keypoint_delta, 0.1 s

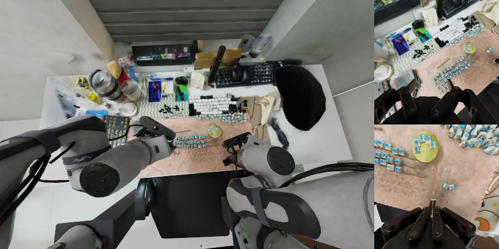R 246 689 -18, 0 100 0, 94 0 35, 5. L -80 592 73, 22 91 34, 86 -1 -52, 88. Camera 714, 4 98 21, 100 -4 0

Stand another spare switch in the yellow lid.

R501498500504501501496500498 L500500500504500498497500503
